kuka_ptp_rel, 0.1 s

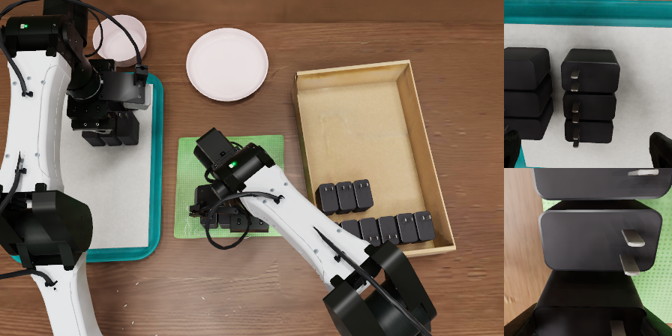R joints 41 120 93 -66 0 -50, 299 1 73, -3 -4 -100, 100 1 -3, 56. L joints 3 140 142 -89 0 92, 481 277 141, 5 1 -100, -100 -4 -5, 82. Camera 149 2 877, 28 0 -96, 1 -100 1

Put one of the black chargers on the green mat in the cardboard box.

R: PTP_REL {A1 -2.57, A2 -2.66, A3 1.13, A4 -3.02, A5 -0.16, A6 -3.29}
R: GRIP(39.9)
L: GRIP(82.7)
